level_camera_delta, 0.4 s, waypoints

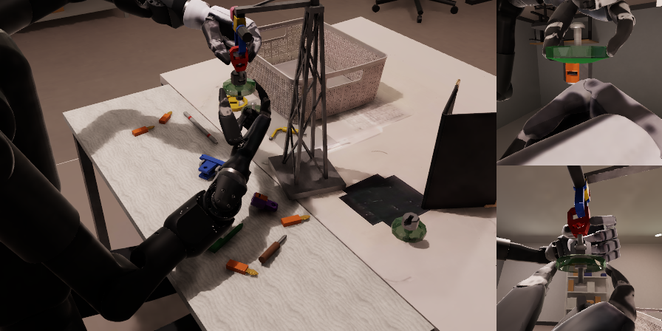R -23 456 888, -38 -71 60, 85 -2 52, 60, tips 6 82 173, 7 159 179, -12 101 122, -23 102 121, -37 101 123. L -21 395 885, 8 12 -99, 100 -2 8, 29, tips 29 107 163, 31 160 168, 30 111 106, 50 114 101, 65 118 97. Camera 683, -1 58 82, 100 1 0

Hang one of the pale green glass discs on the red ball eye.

R505500492501500501485t500500500i500500500m500500500 L501501503501499500489
